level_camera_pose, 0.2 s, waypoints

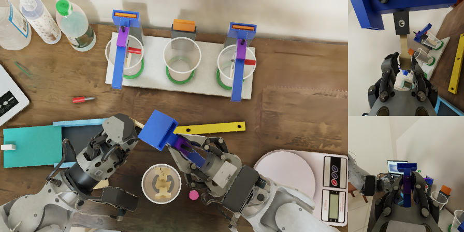R 5 716 74, -79 -35 51, 54 0 84, 19. L -74 802 111, 71 -17 68, 44 87 -24, 30. Camera 1007, 0 99 16, 100 0 0
R501679269421465551554500584019 L481701278571483568544587476030

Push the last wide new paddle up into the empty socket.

R501679269421466551554499584000 L483699276572482567544587477021
